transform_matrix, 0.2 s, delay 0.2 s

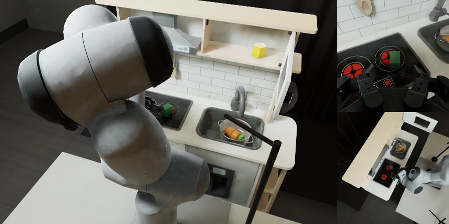R 375 160 145, 67 -31 -68, -42 -91 0, 64. Camera -378 -174 822, 71 26 -66, 35 -94 0
matrix: 0.614 -0.422 0.667 0.375 -0.284 -0.907 -0.312 0.160 0.736 0.002 -0.677 0.145; gripper: 0.064

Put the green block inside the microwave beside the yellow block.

matrix: 0.631 -0.442 0.638 0.393 -0.306 -0.897 -0.319 0.154 0.713 0.006 -0.701 0.121
